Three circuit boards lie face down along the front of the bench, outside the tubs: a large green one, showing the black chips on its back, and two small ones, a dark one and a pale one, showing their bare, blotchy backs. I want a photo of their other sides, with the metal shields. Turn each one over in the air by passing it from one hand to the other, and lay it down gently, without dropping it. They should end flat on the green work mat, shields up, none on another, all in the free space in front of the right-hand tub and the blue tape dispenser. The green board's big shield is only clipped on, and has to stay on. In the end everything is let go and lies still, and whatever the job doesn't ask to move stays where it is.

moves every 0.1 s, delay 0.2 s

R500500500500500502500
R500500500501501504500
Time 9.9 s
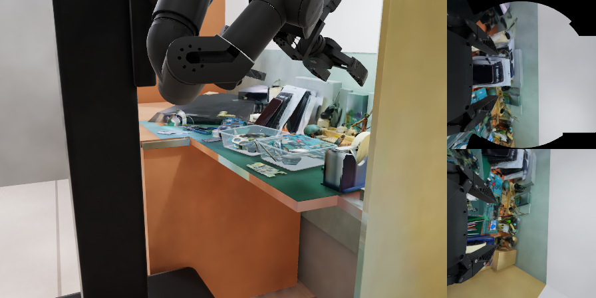C516 R579529499568556547555502417108e483518420 L534533600592529527528500404108e394507556

R503498499502503505500e517510514
R503498499502503507500e522510515
R503499498501503508490
R505497499502503508490
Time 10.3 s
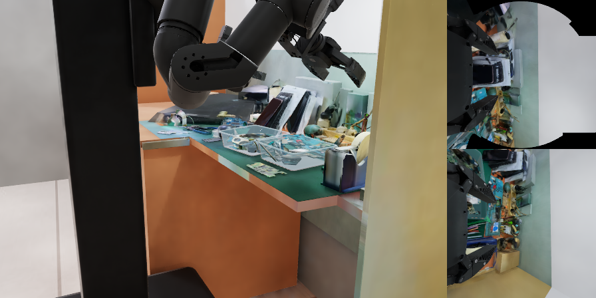C516 R577531499563562546554508416108e488520424 L534533600592529527528500404108e394507556

R501499502503505514475e536493486
R496503501503507519479e540478461
R485513503500508525469
R478515505499510529478
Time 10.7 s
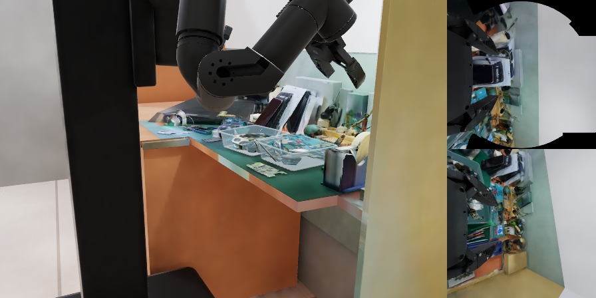C516 R576530499553572545544522413087e500519424 L534533600592529527528500404108e394507556

R471517508499513530469e536469468
R468518508498514528478e537459463
R461521507496514526469
R460522508496515524478
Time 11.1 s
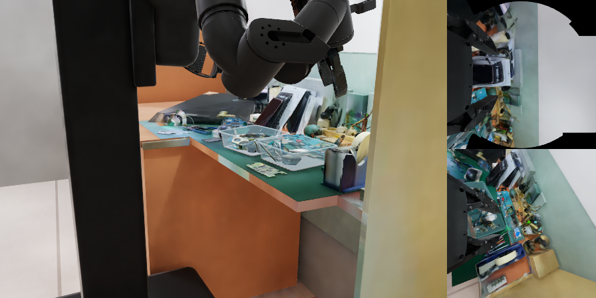C516 R568535501530588538518533407058e513511413 L534533600592529527528500404108e394507556

R456523510497516523469e524480494
R455525509496518522478e522486499
R451528509496520521480
R447530510496522521490
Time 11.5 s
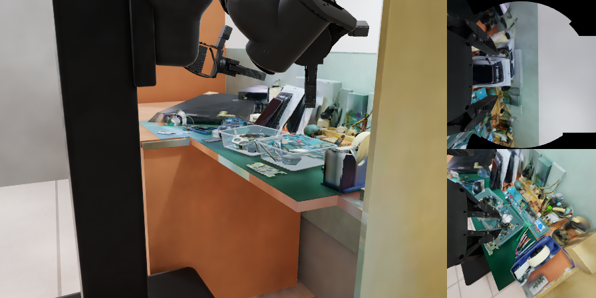C516 R550546504504596528478528407019e523501408 L534533600592529527528500404108e394507556

R443533511497524520495e495517515
R443534511498525518500
R446533510499524515500
R449532507500523513500
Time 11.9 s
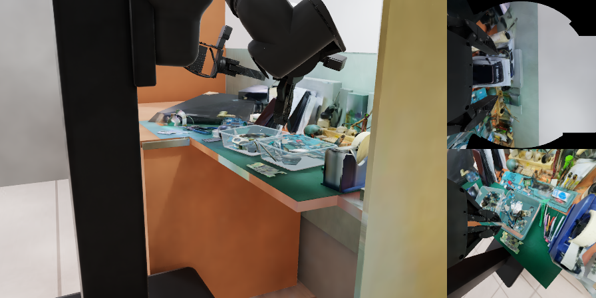C516 R530558508488596525440513421009e521506412 L534533600592529527528500404108e394507556

R462525504500517509500e482510504
R471518501500512507500e494503501
R488508500500505503500
R494502500
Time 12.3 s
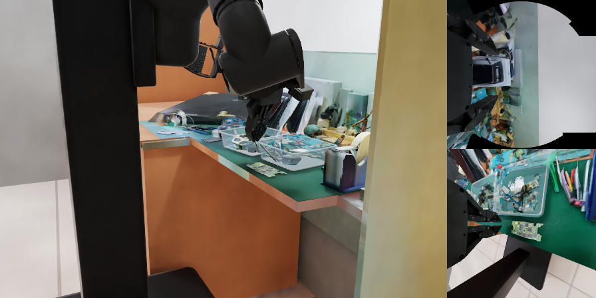C516 R516568510483594529421505438009e513512415 L534533600592529527528500404108e394507556

hold
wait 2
R499505503499503501500
R500510505499505502500
R500520506499506502500
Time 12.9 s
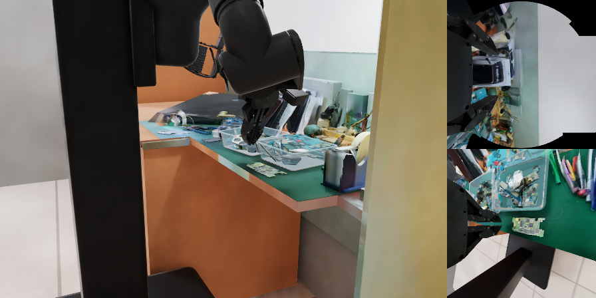C516 R514569510482594529419503441009e512513415 L534533600592529527528500404108e394507556

R501527505499506502500e501504506
R499526502498504502500e504501503
R502520499
R501514500
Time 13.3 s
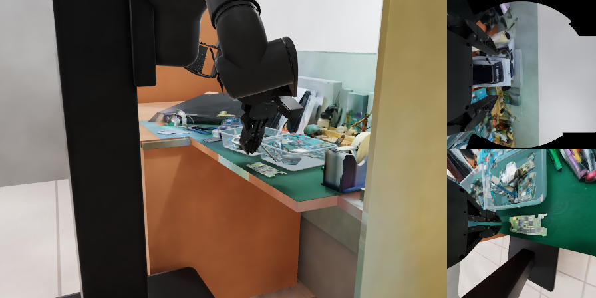C516 R514578512481594529415499448009e511515418 L534533600592529527528500404108e394507556

R500510500
R501505498
R502502496
R504501495e506494494
